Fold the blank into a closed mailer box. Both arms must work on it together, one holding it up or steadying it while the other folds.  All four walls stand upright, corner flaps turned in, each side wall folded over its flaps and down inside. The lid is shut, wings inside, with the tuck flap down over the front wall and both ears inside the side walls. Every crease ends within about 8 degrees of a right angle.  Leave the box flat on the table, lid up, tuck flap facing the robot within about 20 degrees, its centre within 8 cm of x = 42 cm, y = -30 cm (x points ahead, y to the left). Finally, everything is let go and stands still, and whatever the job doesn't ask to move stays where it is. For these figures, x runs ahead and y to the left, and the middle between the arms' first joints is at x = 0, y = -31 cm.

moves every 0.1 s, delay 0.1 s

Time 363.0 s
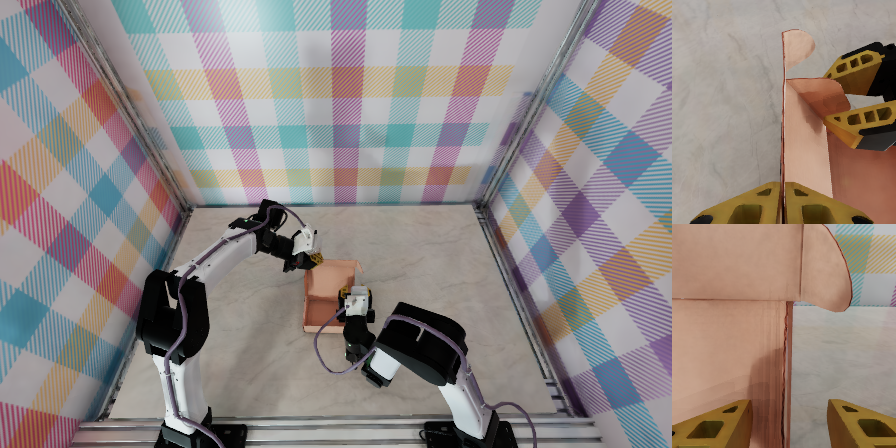C550 R510692345499505600600497501036 L489675356583556503497510400001

R501494501501501503500
R503494501502501503500
R504493490502502503500
R505491479502503504500
R503489471503502505500
R501484469504502507500
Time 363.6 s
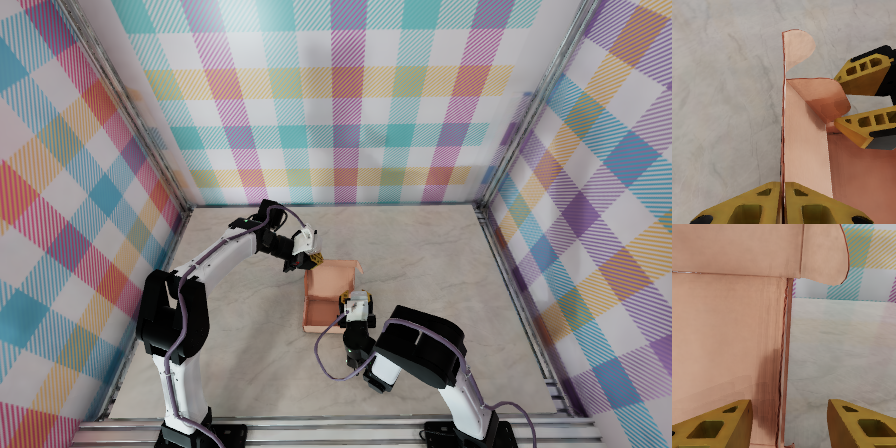C550 R510695340498508600600492503036 L489675356583556503497510401001

R500486481503501505500
R499489493501501503500
R514487497494500502500
R529486495488499501500
R539483492483497501500
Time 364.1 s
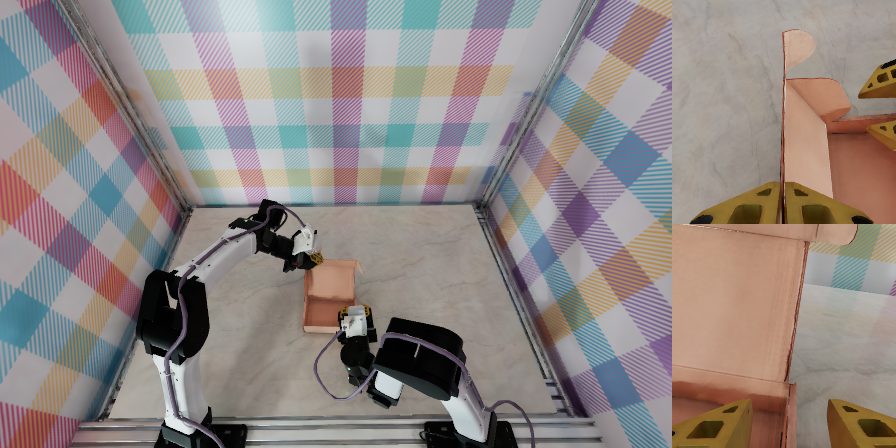C550 R510698333496511599599486506036 L489675356583556503497510401001

R540488493480496501500
R537499491478495498500
R533508489478494496500
R527511488480494496500
R522507491484496498500
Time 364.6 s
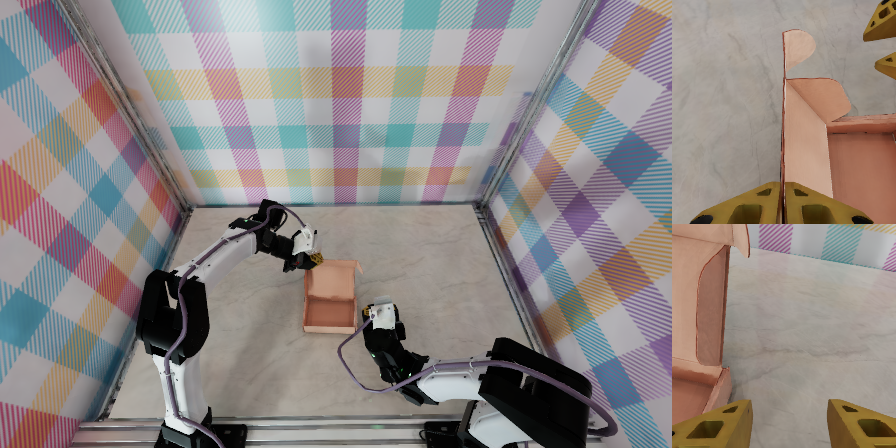C550 R526690329492533594598485514036 L489675356583556503497510401001

R517501494488497500500
R513496497492499502500
R510492499495500504500
R507489501498500505500
R506485503499500506500
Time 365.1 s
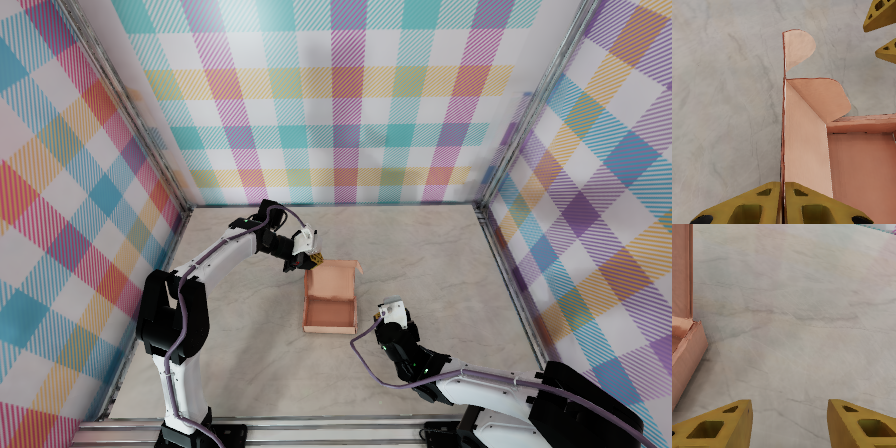C550 R533693327491548587596482520036 L489675356583556503497510401001

R506482504500501506500
R506481504501501506500
R503482505502501506500
R500482506503501506500
R498482506504501506500
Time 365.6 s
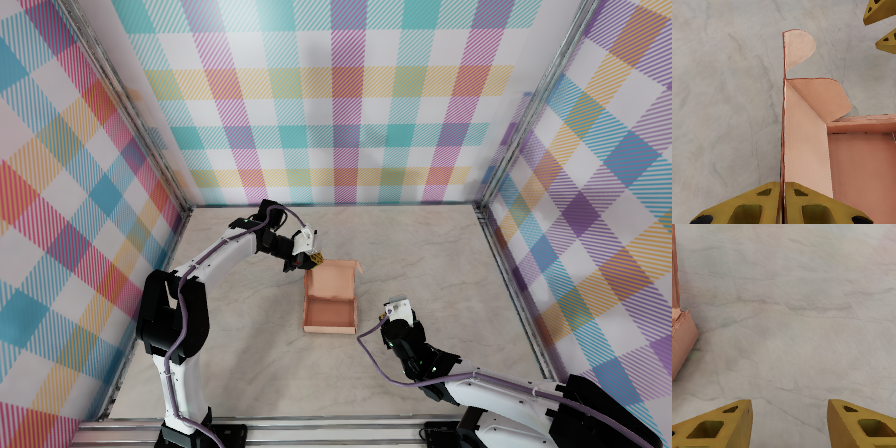C550 R536693326491552585597484520036 L489675356583556503497510401001

R498481507504501506500
R497480507505501506500
R497479508505501506500
R497479508506501507500
R497479508506501507500
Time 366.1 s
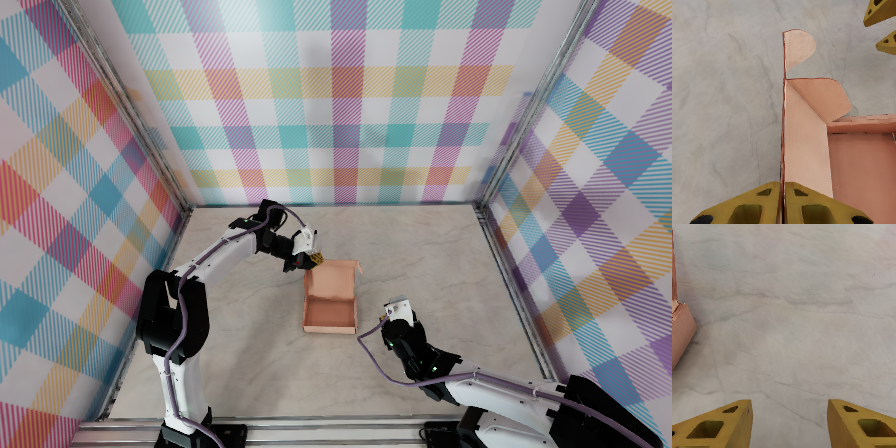C550 R536694325491553584596483521036 L489675356583556503497510401001

R497478508506501507500
R497478508506502507500
R497478509506502506500
R497479509506502506500
R497479509506502506500
R497479508506502506500
R497479508506502506500
R497479509506502506500
R498479509506502506500
R498479509506502506500
R497479509506502506500
R497479508506502506500
R497479509506502506500
R497479509506502506500
R498479509506502506500
R497479509506502506500
R497479509506502506500
R497479509506502506500
R497479509506502506500 L498496494503499500499
R497479509506502506500 L497491489506499500499
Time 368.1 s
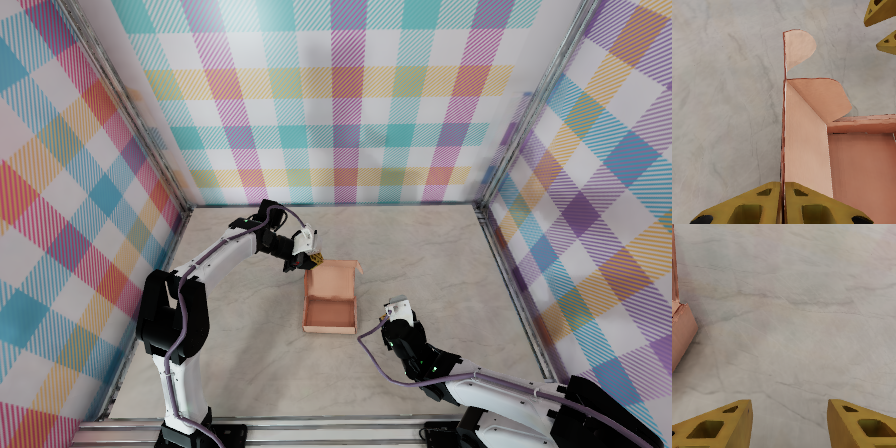C550 R536693325491553584596483521036 L489675356583556503497510401001

R497479508506502506500 L497488480510498500499
R497481508505501506500 L497480474513498500499
R497486506504501504500 L500473472517499498499
R498491504503501503500 L503471473519499497499
R497492503502500503500 L503476475520498497499
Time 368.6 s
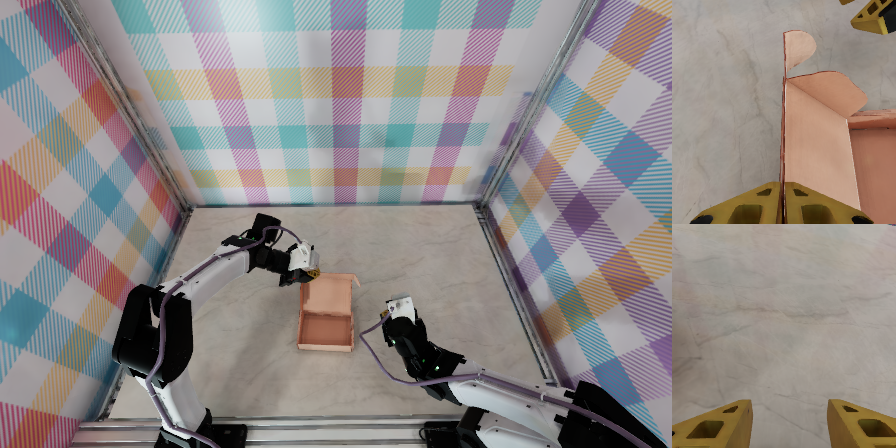C550 R536690327490551586597486520036 L487677346582557508497518402001

R497492503502500503500 L502480477520497497499
R497492503503500503500 L502482482523497497499
R497493503502500503500 L503482487526497496499
R496489505504500504500 L503485488528497496499
R495486507505501505500 L502487488528496496499
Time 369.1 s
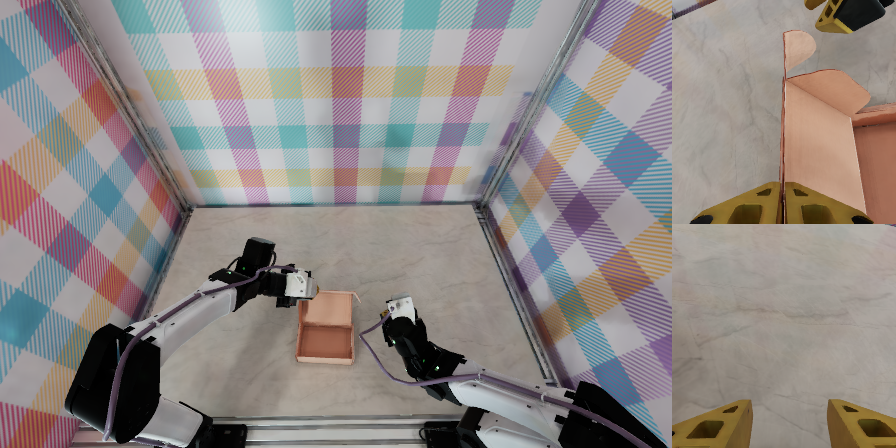C550 R536690327490551586597486519036 L486677333583553519497538408001

R499489513508506510508 L502489489528496496499
R505493519511511514508 L501490489528496496499
R512505521509515515505 L502490491529496495499
R519518517506517514500 L502489492530497495499
R516517508502513510500 L502491492530497495499
